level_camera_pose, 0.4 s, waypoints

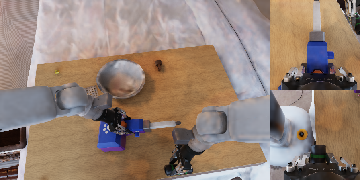R 135 837 173, -29 93 -23, -9 21 97, 36. L -10 808 327, 63 78 -1, -2 0 -100, 42. Camera 977, 0 85 53, 100 0 0
R534709293471593477491521597036 L497702332563578499498500400042

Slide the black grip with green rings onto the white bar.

R535704298463585462506543590022 L497702332563578499498500400028
